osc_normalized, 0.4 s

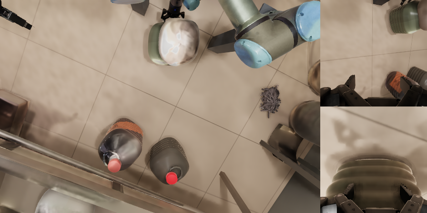R -35 63 111, -58 -17 -80, 31 -95 -2, 87. L -402 621 637, -18 -41 -89, 1 -91 42, 87. Camera -314 85 1531, -18 -14 -97, 43 -90 5

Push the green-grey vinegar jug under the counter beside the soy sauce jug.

[-0.046, -0.004, 0.003, 0.000, 0.000, 0.000, -1.00, 0.000, 0.000, 0.000, 0.000, 0.000, 0.000, -0.99]
